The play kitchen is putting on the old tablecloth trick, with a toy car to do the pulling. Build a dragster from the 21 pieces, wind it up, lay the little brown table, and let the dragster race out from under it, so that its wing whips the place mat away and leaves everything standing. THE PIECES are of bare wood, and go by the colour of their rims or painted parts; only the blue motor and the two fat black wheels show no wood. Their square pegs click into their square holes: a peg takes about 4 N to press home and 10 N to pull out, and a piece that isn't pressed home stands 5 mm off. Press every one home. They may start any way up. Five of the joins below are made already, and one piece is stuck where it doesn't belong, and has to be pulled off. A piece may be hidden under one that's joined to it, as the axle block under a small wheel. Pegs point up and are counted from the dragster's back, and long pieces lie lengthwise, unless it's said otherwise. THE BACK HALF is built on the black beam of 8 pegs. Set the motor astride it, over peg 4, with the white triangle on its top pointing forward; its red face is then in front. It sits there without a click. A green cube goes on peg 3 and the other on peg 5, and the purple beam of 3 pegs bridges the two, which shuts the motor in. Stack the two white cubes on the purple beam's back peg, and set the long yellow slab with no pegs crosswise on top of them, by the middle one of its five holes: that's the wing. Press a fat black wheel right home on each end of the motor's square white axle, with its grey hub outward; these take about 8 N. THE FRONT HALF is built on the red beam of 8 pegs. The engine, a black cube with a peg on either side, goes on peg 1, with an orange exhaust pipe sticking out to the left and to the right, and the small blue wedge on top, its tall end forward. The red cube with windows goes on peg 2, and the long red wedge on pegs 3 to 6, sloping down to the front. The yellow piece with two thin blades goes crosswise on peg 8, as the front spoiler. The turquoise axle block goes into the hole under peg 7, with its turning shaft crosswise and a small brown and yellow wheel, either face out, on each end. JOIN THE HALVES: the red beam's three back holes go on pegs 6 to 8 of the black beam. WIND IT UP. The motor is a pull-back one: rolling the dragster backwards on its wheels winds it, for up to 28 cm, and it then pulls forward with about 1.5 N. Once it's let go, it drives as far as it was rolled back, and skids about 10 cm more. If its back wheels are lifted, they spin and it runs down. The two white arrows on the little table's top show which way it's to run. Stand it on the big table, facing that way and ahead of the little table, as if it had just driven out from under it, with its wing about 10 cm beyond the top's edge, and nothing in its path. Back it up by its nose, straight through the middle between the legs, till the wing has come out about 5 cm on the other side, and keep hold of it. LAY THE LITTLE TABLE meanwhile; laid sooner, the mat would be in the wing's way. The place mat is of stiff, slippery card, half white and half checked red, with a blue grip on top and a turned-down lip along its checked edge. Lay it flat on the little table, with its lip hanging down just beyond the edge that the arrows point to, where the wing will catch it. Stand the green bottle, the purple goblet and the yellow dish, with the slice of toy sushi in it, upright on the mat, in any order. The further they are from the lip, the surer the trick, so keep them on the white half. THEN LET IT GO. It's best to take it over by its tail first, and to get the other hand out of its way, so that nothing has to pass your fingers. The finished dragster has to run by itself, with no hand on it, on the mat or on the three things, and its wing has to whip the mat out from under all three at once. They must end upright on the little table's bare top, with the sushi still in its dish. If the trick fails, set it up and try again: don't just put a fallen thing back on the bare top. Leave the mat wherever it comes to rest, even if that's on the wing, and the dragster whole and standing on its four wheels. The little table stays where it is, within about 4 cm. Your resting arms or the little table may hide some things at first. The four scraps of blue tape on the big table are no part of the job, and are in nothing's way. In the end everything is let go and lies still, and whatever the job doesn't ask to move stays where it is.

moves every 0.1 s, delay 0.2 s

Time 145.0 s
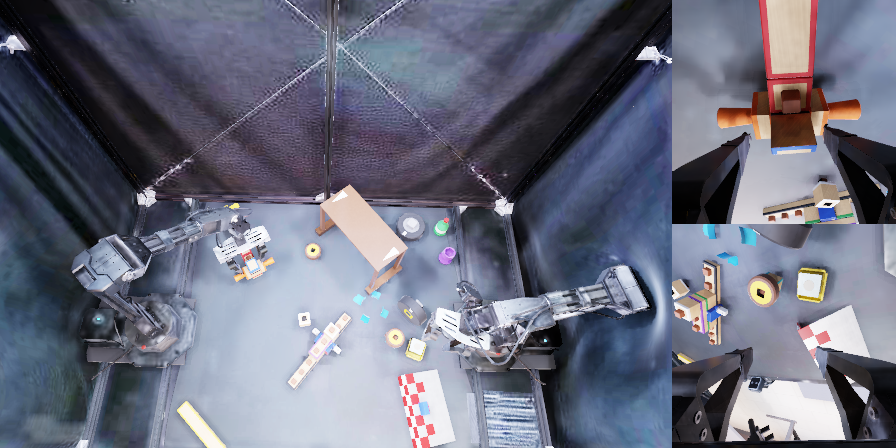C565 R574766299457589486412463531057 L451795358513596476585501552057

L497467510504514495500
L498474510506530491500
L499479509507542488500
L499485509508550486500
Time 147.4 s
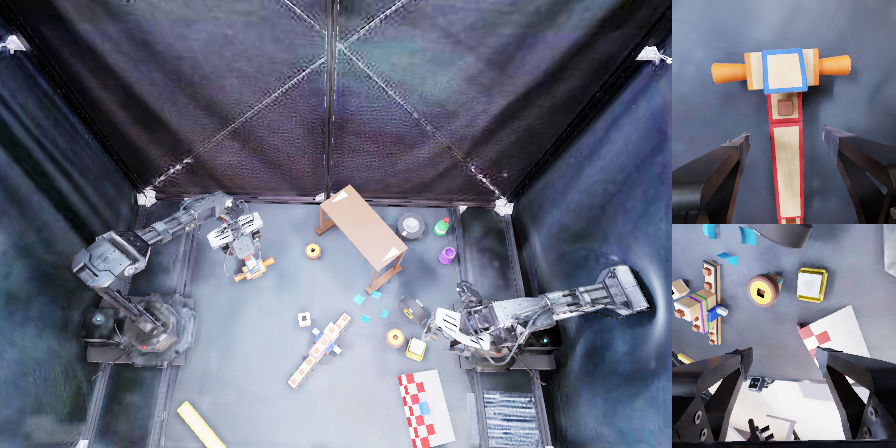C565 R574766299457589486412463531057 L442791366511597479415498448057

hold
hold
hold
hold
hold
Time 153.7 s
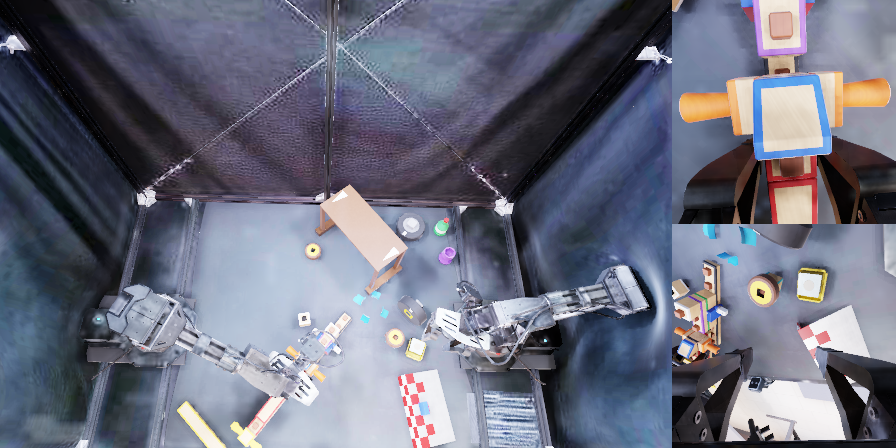C565 R574766299457589486412463531057 L489798280515597517579499438031

L505497505
L505496505
L504496505
L505495504
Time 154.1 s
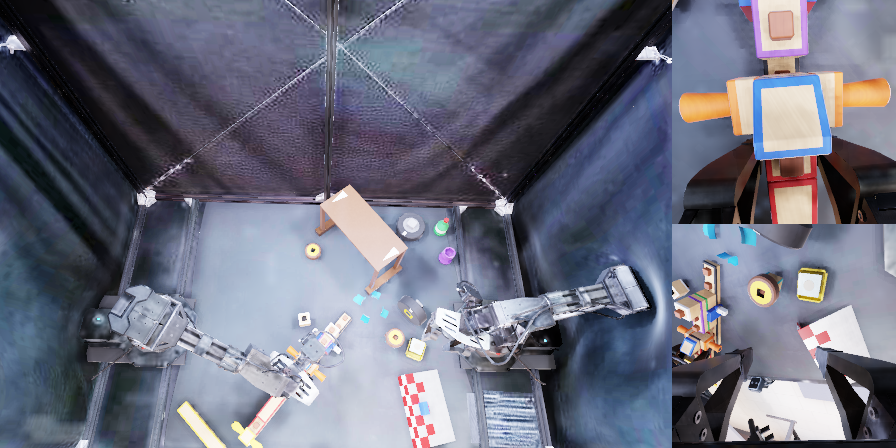C565 R574766299457589486412463531057 L489799280515597517579499439031

L504496504
L503496502
L502496500
L501496500
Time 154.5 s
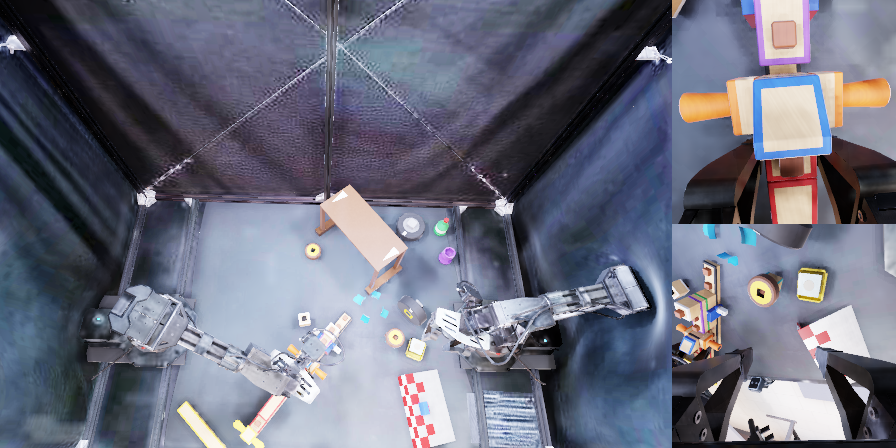C565 R574766299457589486412463531057 L490799281515597518579499439031

L501496499
L501497499
L501497499
L501498499
hold
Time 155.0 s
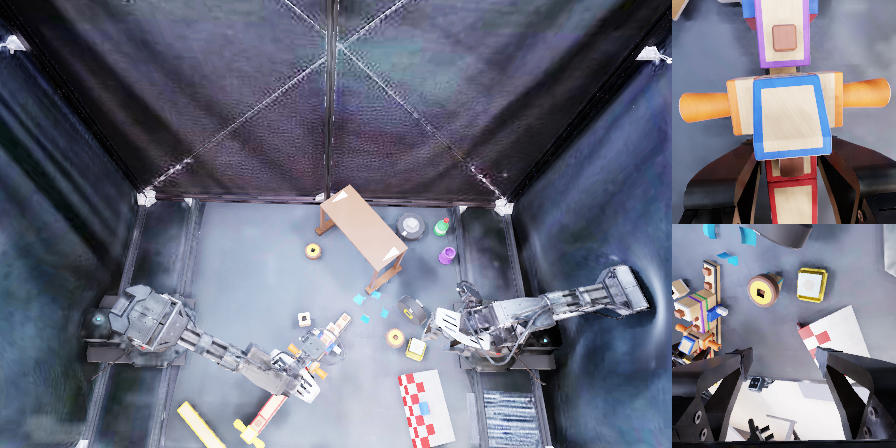C565 R574766299457589486412463531057 L490798281516597518579498439031

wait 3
L501502501
L502505502501500500490
L503506503
L502506502
L501506502
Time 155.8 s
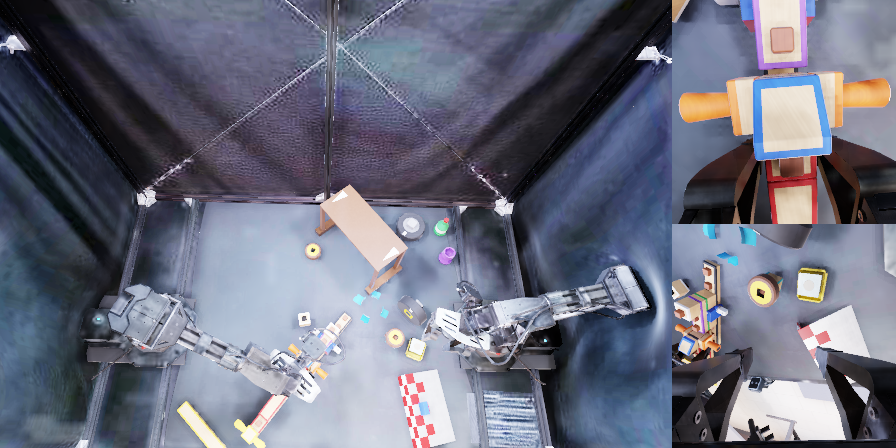C565 R574766299457589486412463531057 L490798281517597518579498439031

L500506502
L500506502
L500506502
L499505501
L500505500
L500504500
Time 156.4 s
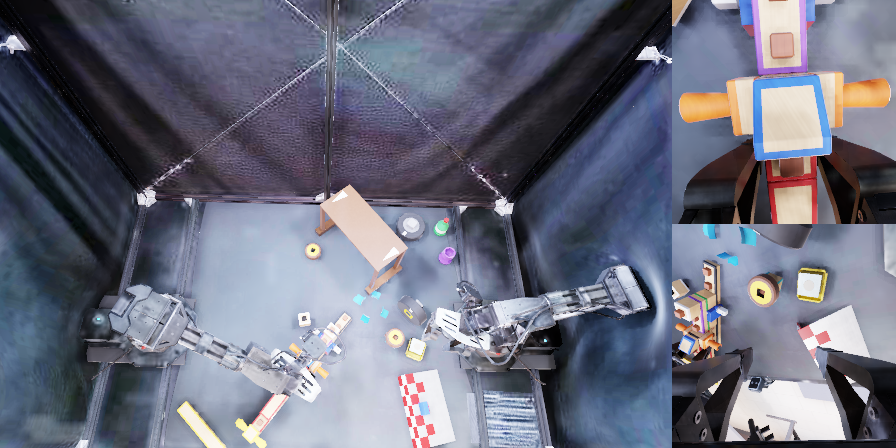C565 R574766299457589486412463531057 L491799282517597518579498439031

L500504500
L500504500
L500504500
hold
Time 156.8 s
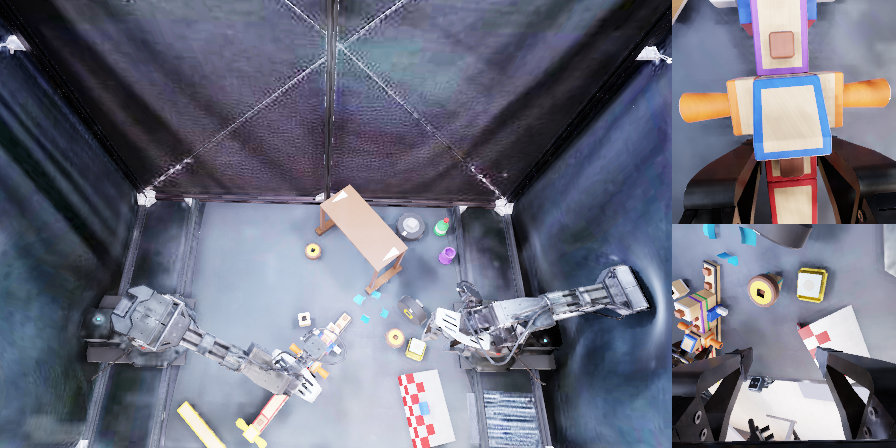C565 R574766299457589486412463531057 L491800282517597519579498439031

L499502501
L499502501
L499502501
hold
hold
hold
L500500500
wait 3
L499501501
L499501502
L498501502
L498501503
L497502503
L497501504
L498501504
L497501504
L498502503
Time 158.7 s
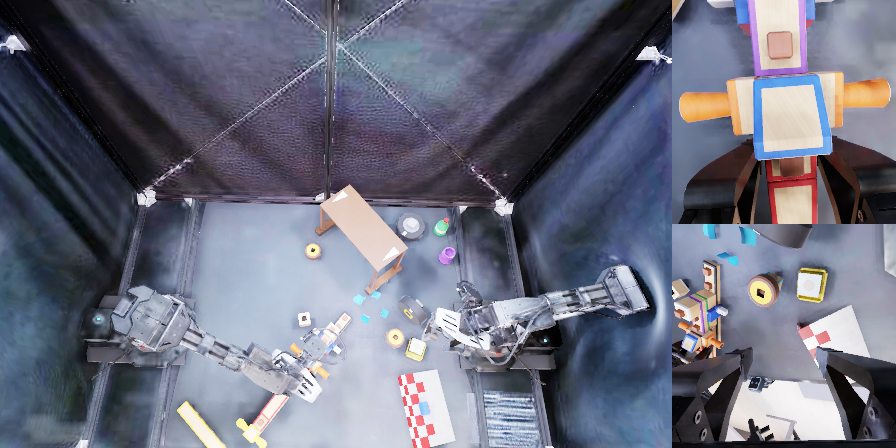C565 R574766299457589486412463531057 L491800282517597518579497439031

L499503502
L498503501
L499503501
L499503501
L498503501
L498503501
L498503501
L498503501
L498503501
L498503501
L498503501
L499499501
L500495501501500500490
L500493501
L498492501503501500490
L499494500
L501496499
L502496497
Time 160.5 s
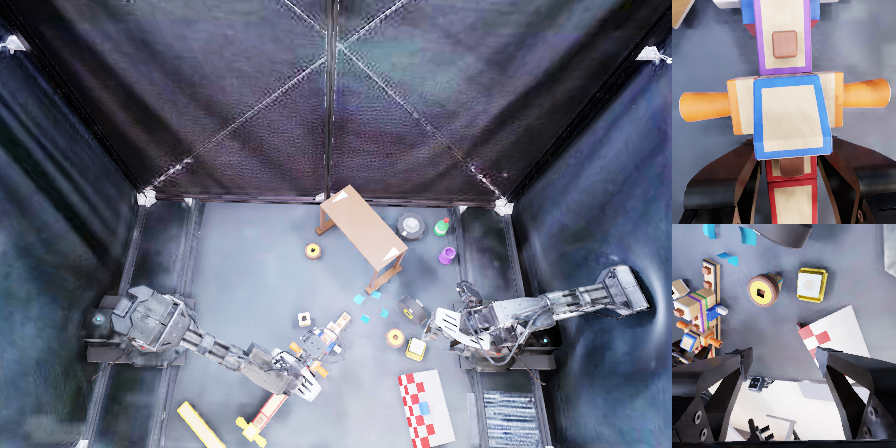C565 R574766299457589486412463531057 L491800283516596521579500439031

L502496498
L501496498
L501496498
L501496498
L501496498
L501496497
L501496497
L501496498
L501496498
L501497498
L501497498
L501497498
L501497499
